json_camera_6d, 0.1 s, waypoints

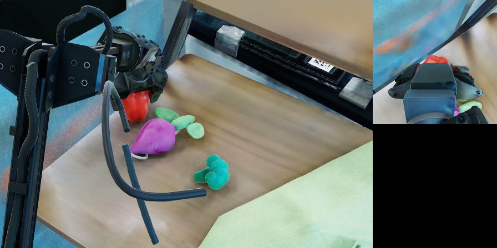R -85 -44 926, -15 35 92, 94 -22 24, 52. Camera 646, 0 -73 -68
{"arm": {"position": [-0.085, -0.044, 0.926], "rotation": [-0.290, -0.910, 0.297, 0.945, -0.223, 0.240], "gripper": 0.052}}

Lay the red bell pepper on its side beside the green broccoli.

{"arm": {"position": [-0.084, -0.045, 0.925], "rotation": [-0.282, -0.915, 0.288, 0.948, -0.220, 0.230], "gripper": 0.012}}
